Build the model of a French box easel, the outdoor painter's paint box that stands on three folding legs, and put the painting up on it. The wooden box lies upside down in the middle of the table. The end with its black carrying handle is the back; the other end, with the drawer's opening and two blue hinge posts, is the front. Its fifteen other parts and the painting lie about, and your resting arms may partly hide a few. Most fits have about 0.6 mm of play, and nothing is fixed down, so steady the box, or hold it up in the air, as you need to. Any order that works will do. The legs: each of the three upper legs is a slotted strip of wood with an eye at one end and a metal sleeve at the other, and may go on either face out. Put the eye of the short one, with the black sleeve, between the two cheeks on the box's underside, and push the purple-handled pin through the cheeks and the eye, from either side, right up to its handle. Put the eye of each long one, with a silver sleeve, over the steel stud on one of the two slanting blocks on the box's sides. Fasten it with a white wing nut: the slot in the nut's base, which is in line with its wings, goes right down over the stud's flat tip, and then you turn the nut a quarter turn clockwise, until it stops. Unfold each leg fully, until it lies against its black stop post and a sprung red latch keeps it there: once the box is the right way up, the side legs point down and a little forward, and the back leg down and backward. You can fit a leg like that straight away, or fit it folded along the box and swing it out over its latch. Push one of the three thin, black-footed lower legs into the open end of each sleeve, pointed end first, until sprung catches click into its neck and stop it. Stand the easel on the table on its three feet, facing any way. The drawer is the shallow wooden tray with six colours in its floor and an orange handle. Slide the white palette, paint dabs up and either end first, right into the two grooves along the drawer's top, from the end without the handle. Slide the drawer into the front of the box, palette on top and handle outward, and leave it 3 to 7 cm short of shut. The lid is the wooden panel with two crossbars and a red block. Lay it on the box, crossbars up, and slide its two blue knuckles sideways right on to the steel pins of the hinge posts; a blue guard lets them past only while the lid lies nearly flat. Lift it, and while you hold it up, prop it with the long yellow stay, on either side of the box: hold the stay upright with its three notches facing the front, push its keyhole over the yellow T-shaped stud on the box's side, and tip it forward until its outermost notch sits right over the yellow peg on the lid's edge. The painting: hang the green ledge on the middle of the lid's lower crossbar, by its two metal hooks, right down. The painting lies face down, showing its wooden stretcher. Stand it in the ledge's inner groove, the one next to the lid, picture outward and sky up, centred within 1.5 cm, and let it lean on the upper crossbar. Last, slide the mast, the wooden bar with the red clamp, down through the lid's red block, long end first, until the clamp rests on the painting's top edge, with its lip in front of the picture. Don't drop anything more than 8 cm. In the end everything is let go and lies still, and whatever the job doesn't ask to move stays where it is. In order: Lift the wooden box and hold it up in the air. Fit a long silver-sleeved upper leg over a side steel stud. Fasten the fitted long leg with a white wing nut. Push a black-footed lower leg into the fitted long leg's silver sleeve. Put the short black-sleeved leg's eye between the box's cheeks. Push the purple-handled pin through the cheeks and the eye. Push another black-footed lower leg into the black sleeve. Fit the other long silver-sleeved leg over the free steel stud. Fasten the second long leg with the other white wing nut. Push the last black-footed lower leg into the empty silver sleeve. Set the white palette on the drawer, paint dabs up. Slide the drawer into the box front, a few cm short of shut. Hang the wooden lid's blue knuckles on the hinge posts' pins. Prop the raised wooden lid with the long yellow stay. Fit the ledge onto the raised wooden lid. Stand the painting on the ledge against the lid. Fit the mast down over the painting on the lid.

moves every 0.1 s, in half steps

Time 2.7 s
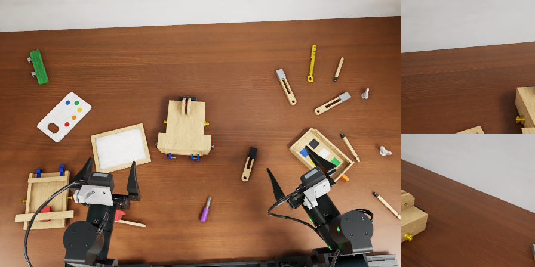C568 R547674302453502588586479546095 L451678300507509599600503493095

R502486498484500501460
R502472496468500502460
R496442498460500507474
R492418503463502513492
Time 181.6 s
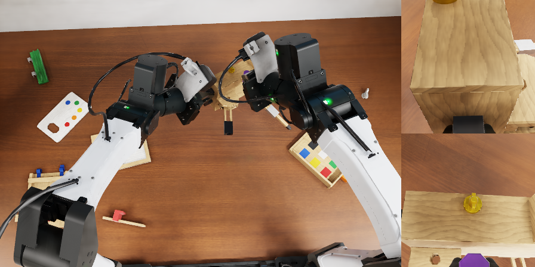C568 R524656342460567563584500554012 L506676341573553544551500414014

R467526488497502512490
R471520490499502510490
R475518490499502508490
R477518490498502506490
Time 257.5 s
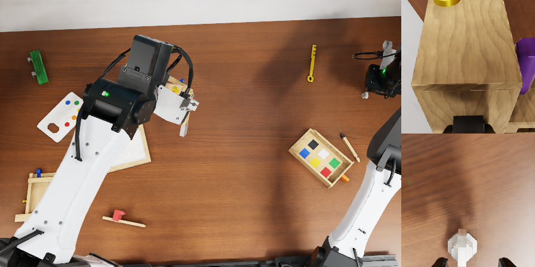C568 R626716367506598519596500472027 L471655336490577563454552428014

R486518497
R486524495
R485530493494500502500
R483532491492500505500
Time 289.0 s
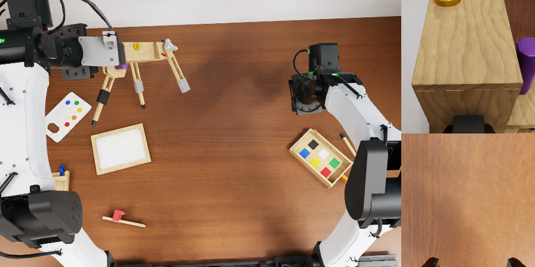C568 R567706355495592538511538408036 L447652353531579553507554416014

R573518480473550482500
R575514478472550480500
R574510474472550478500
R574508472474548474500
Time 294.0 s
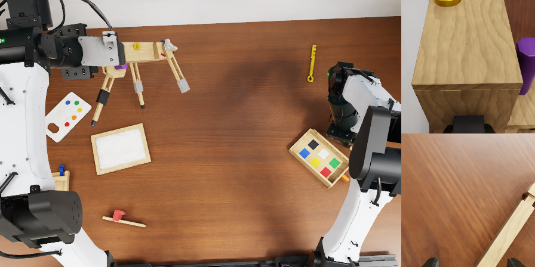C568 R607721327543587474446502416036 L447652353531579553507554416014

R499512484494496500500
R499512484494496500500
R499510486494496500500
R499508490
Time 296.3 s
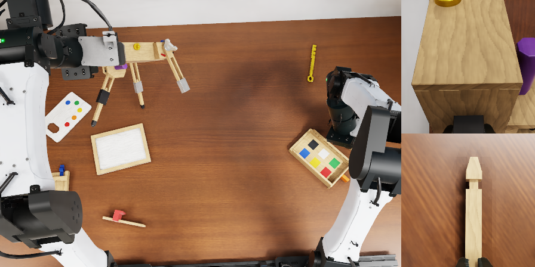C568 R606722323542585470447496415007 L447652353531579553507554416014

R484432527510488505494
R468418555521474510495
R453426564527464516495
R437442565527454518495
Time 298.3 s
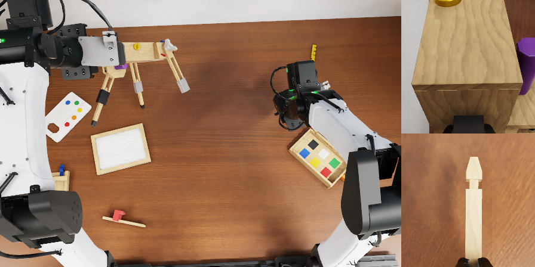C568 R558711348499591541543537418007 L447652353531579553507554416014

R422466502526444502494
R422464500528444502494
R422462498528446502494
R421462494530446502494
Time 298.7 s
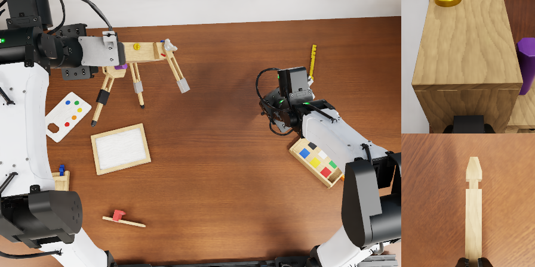C568 R547709350485585550560548436007 L447652353531579553507554416014

R423462490530446502494
R425460488532448500494
R425460486532448500494
R425458484534448499494
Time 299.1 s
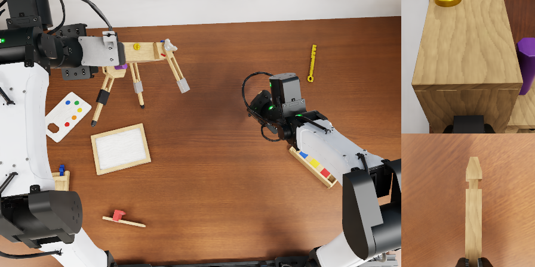C568 R536706349472577557572557459007 L447652353531579553507554416014

R426458480534448499494
R428456475534448499494
R430454471536450499494
R429454469538450499494
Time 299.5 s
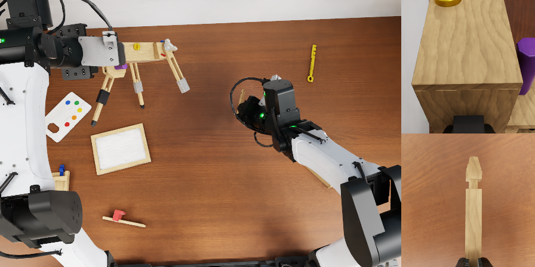C568 R526702346458568560577562485007 L447652353531579553507554416014

R431454465538450497494
R431454463540452497494
R433452463540452499494
R435452459542452499494
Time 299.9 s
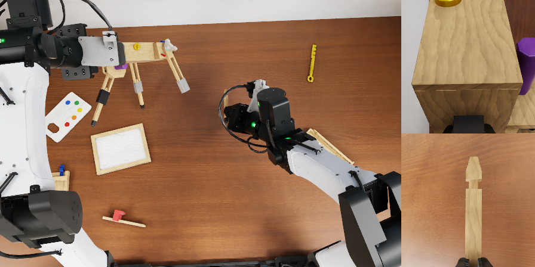C568 R516697342444557560577562513007 L447652353531579553507554416014

R439452457542454499494
R438454453542454499495
R455462465532466498495
R459464467530470498495
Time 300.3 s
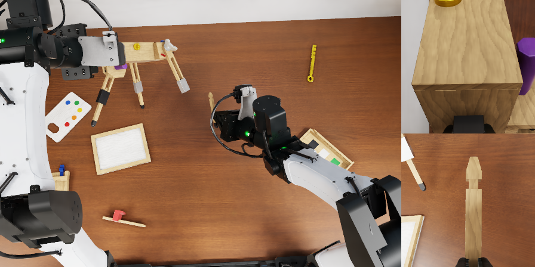C568 R508694338434548557573558536007 L447652353531579553507554416014

R464462469532472500495
R461460467532470502495
R472466472524476500495
R472468478522480500495
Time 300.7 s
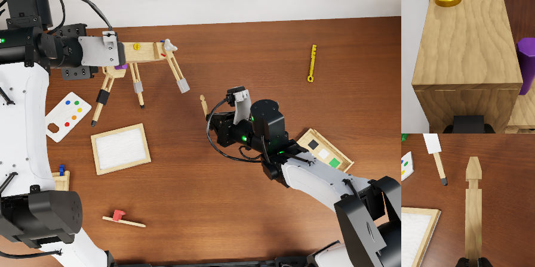C568 R504691335428543554569554549007 L447652353531579553507554416014

R473466482522482502494
R471468482522482502495
R475474482520482500494
R475478484518484501495
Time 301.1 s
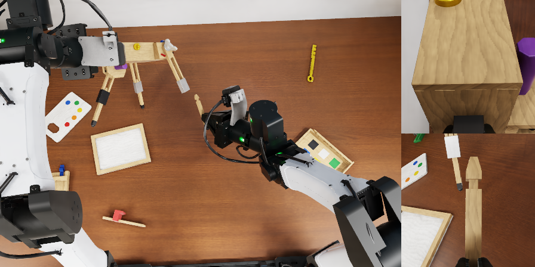C568 R501688334424538553565550557007 L447652353531579553507554416014

R473478484518484501495
R475482486516486501494
R481488487514488499494
R487492491510490499495
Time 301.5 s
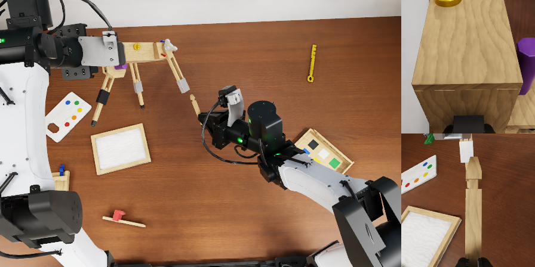C568 R499686333422535552563548562007 L447652353531579553507554416014

R489494491508492499495
R489494491508494499494
R489492493508494499495
R491496493504494500495
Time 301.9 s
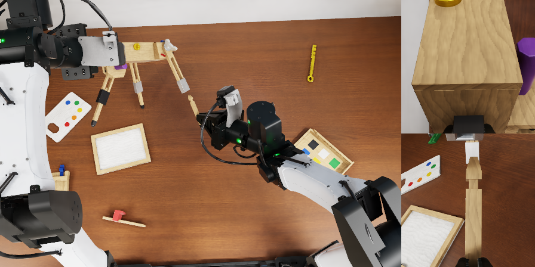C568 R498686333421534551561546564007 L447652353531579553507554416014

R496498494
R498498496
hold
hold
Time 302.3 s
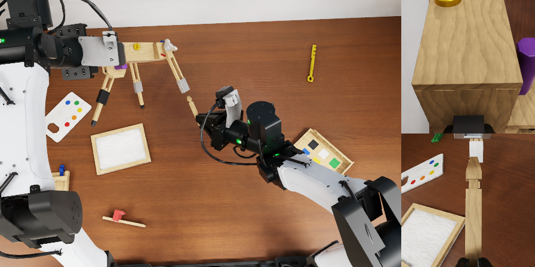C568 R498686332420534550560545566007 L447652353531579553507554416014

hold
R498498502
R498496506
R497492508
R495490512502502500495
R497490512
R497490512
R497490512
R497490512
R497490514
R497490512
R499490510
R500496506
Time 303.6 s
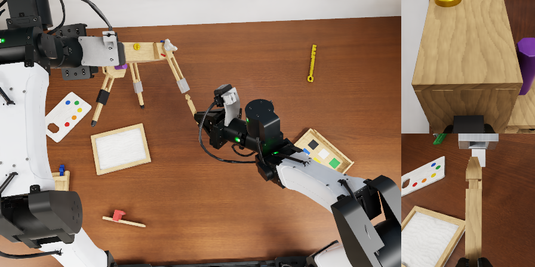C568 R497685333420533550560545566007 L447652353531579553507554416014

R502498504
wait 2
R506496504498502498495
R510492505498500496495
R512484505500500496495
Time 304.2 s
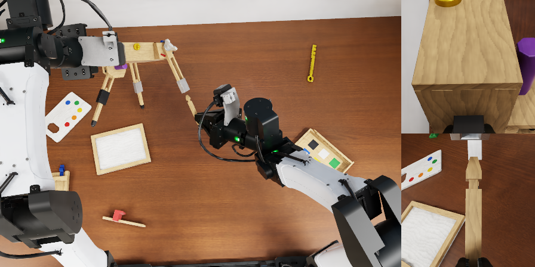C568 R497686333421537549561546564007 L447652353531579553507554416014

R512472505502498498495
R512470503
R510466505508500503495
R508468503508500503495
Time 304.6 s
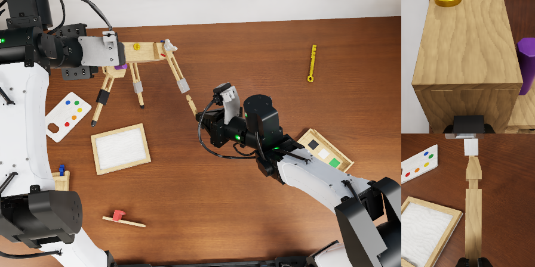C568 R498686333422540548562545564007 L447652353531579553507554416014

R506472502506500504495
R506472502506500504495
R506472504506500504495
R506478504
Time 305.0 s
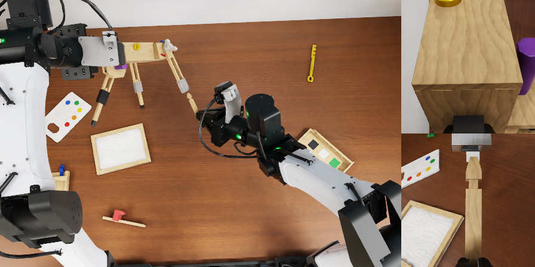C568 R498683333422538549562544565007 L447652353531579553507554416014

R504490502
hold
R500500496
hold
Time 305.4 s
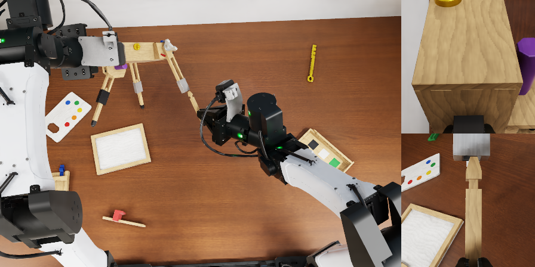C568 R499683334422537549562544565007 L447652353531579553507554416014

hold
hold
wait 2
R496506498500500502495
R492510497500500504495
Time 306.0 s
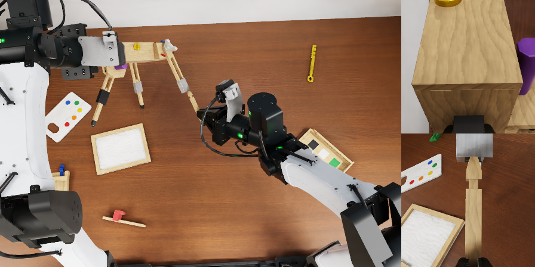C568 R498681334421536550561544566007 L447652353531579553507554416014

R492512495
R491526491496500502495
R493536490494502502495
R495544490490502501495
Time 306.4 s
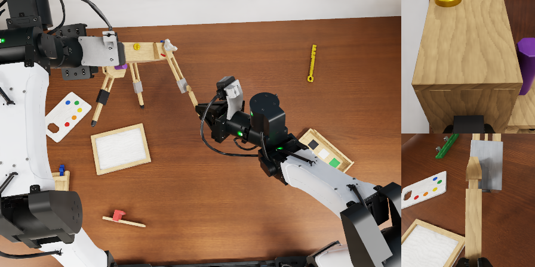C568 R498678335420530552560542568007 L447652353531579553507554416014

R497552488486502499495
R497550488486500497495
R497546488488500497495
R497546486488500497495
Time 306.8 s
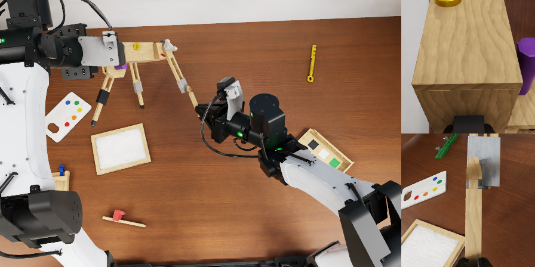C568 R498679335420530552560543568007 L447652353531579553507554416014

R497546488488500497495
R497538488490500497495
R495518492494500498495
R498504496
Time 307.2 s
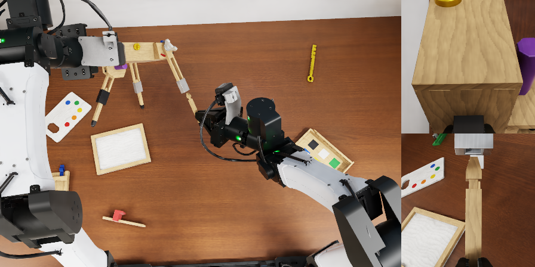C568 R497684333420534550560546566007 L447652353531579553507554416014

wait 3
R500502502
R498500502
R498500502
R496500504
R496500506
R496498506502502502495
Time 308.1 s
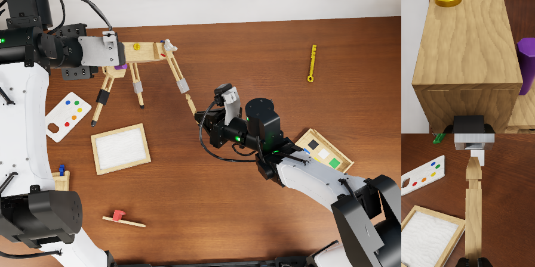C568 R497685333420534549560546566007 L447652353531579553507554416014

R497494508
R497494508
R496498506
R496496506
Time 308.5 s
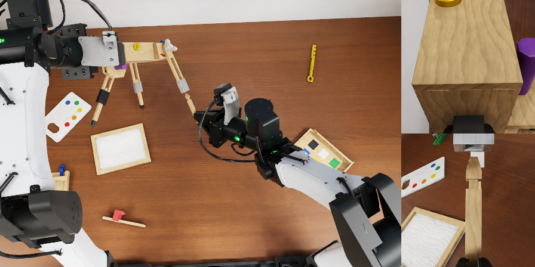C568 R497685333420533550560546565007 L447652353531579553507554416014

R497492508
R497492510
R495490512
R493486515
R493482517506502502495
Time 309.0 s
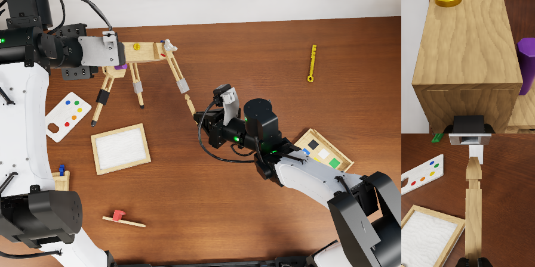C568 R496686333420534549560547565007 L447652353531579553507554416014

R491476519506502502495
R492472521506502504495
R490470523506500504495
R492472521506500504495
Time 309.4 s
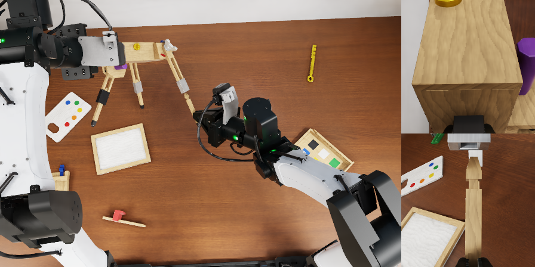C568 R496686334420534550560546565007 L447652353531579553507554416014

R491474517506500502495
R495476514
R493476515506500502495
R493474515506500504495
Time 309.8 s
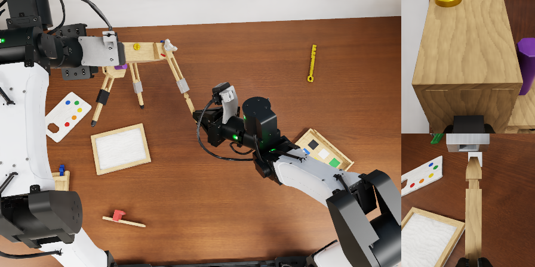C568 R496686335420534550560546565007 L447652353531579553507554416014

R493474515506500504495
R495480512
R497482510
R497482508
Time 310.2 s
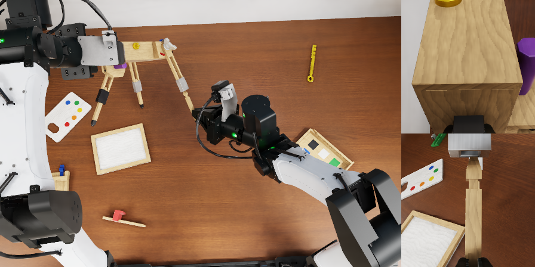C568 R495685335420534550560546565007 L446652353530579554508554416014

R498484506
R498486506 L504502498
R498486506 L504502498
R500488504 L504502498
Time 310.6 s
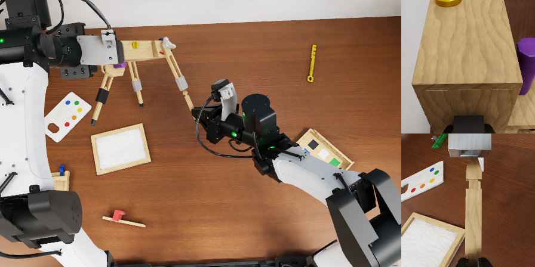C568 R495684336420533550560546565007 L446652354530578554509555417014

R500490504 L504502496
R500490504 L504502496
R500492504 L504502496
R500492504 L504502496
R498492502 L504502496
R498492502 L504502498
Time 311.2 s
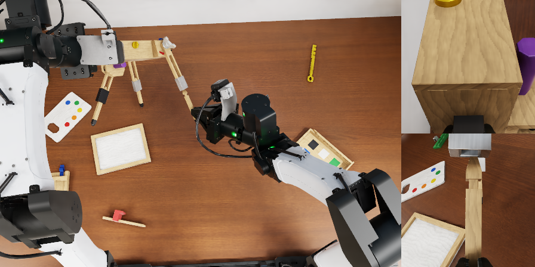C568 R495684336420533550560546566007 L446652354530578555508555417014

R500492502 L504502498
R500494502
R500494502
R500496502 L504502498
R500496502 L504502498
R500496502 L504502498
R500496502 L504502498
L504502498
L504502498
R500496500 L504502498
L504502498
L504502498
hold
R504500498
R506502494
R509506489 L502502498
R511510485500502500495 L502504498
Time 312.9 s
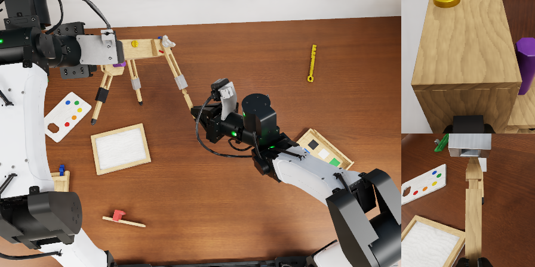C568 R495683336419532550559546566007 L446651354530578555508556417014

R513514481 L502506498
R516518477 L502508500
R516518479 L502506500
R514516479 L502504500
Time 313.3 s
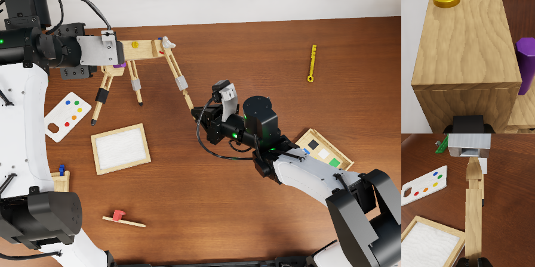C568 R495683335419530550559545567007 L446652354530578555508555417014

R513516481
R513516481
R513516483
R513516483
R511514487
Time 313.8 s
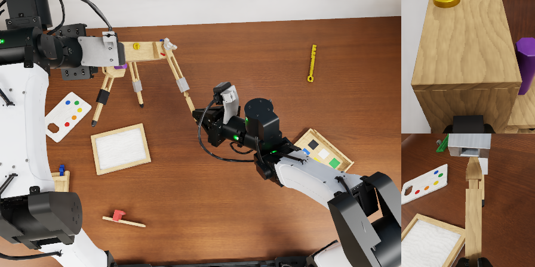C568 R496683334419530551559545567007 L447652353531578554507555417014

R507514491 L496500504
R506514494 L494500504
R504514496 L492500505
R504514498 L492500505
